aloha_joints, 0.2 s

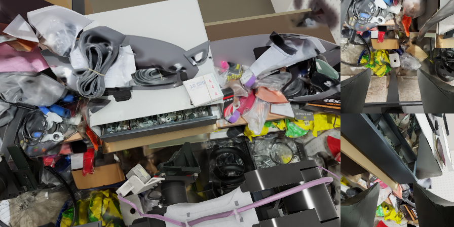R joints 91 112 66 -64 80 50, 159 -42 1257, 98 -5 -17, 12 -50 86, 49. L joints 6 33 50 -59 7 3, 174 310 1345, 74 -5 -67, -2 -100 5, 68. Camera 1 -9 1916, 37 -4 -93, -19 -98 -4
[0.111, 0.584, 0.871, -1.032, 0.131, 0.057, 0.79, 1.586, 1.957, 1.154, -1.113, 1.388, 0.871, 0.57]

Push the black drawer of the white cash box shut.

done
